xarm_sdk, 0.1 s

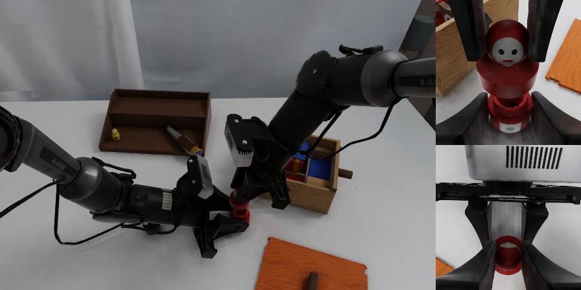R 333 -41 91, -10 48 -87, 98 19 -1, 22. L 331 -38 22, 16 -88 -44, -98 -19 1, 38. Camera 16 -10 485, 74 1 -67, 1 -100 -1
right.set_servo_cartesian([333.3, -41.2, 90.9, -179.5, -29.2, 100.9])
right.set_gripper_position(184)
left.set_servo_cartesian([330.7, -37.6, 21.8, 178.8, -63.6, -78.3])
left.set_gripper_position(322)

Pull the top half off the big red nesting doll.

right.set_servo_cartesian([332.5, -41.1, 121.4, -179.5, -29.3, 101.1])
right.set_gripper_position(0)
left.set_servo_cartesian([329.8, -29.9, 30.1, 179.1, -63.7, -78.5])
left.set_gripper_position(444)
